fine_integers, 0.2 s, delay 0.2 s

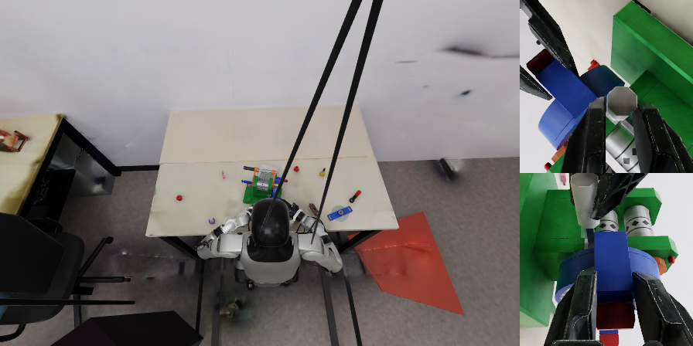R 245 -50 95, 63 77 0, 0 0 100, 22. L 232 9 83, 61 -61 -50, 13 70 -70, 16. Camera -179 24 1119, 49 2 -87, 1 -100 -1
24466,-4960,9515,6561,18245,18298,2193,23203,873,8335,-1769,22626,-9925,1567

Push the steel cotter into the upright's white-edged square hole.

24465,-4960,9514,6559,18245,18297,0,24677,555,8527,-1821,22597,-10082,0
